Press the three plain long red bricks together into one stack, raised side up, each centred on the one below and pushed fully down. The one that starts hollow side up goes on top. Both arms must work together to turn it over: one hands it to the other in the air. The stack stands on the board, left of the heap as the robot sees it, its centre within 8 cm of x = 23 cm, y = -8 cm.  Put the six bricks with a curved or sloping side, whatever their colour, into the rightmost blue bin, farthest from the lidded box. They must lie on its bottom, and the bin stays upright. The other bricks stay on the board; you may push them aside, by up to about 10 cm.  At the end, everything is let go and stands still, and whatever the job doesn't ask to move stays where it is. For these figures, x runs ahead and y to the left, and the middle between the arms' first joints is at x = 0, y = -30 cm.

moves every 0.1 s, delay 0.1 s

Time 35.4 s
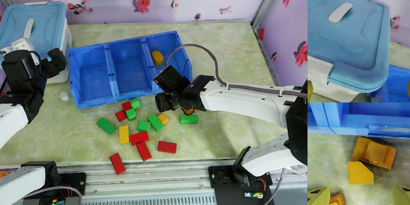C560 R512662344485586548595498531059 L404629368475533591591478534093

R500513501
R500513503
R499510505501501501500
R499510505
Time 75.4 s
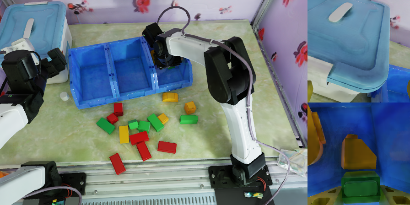C560 R516670395521586547595472509031 L404629368475533591591478534093

R498506500
R498503499
R498502500
hold
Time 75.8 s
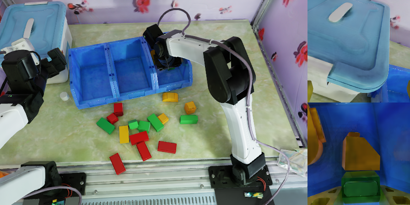C560 R515671395520586546596473509031 L404629368475533591591478534093

hold
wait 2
R500500499500500500514
R500500499500500500511
R500500499500500500510
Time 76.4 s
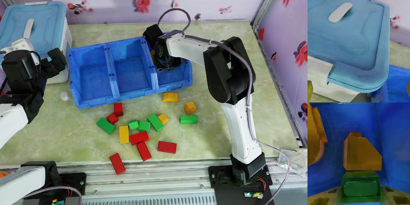C560 R515672395520586546596473509036 L404629368475533591591478534093

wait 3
R498491499
R497484498
R496471497
R496458496
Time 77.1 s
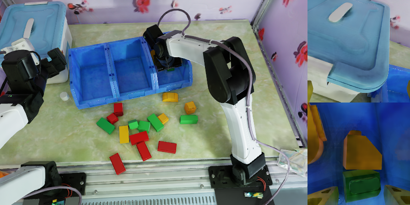C560 R516672394520587545596473510042 L404629368475533591591478534093

R496445496499500499500
R496437494497501499500
R497429485493502498500
R498430474489502497500
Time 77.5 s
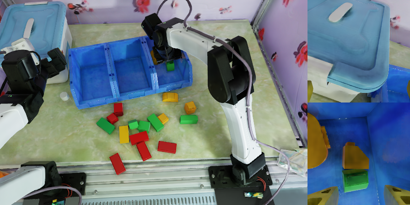C560 R514655397519586546596474509042 L404629368475533591591478534093

R501447457486503497500
R504466442483503496500
R507487433483503497500
R505488434488503500500
